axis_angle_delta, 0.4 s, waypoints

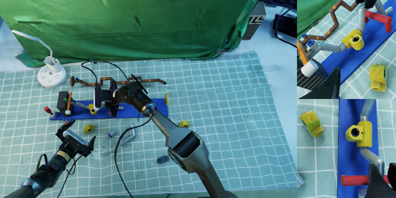R 424 127 99, 21 52 -83, 97 0 25, 20. L 303 220 81, 82 -31 -48, -53 -72 -45, 99. Camera 48 -27 902, 43 -3 -90, -3 -100 2

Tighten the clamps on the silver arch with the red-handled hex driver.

right position: -0.3 -1.0 1.3; rotation: 0.83 -0.56 -0.02 0.1; gripper: 2.9
left position: -0.9 8.1 3.0; rotation: 0.01 0.40 0.92 23.6; gripper: 8.4
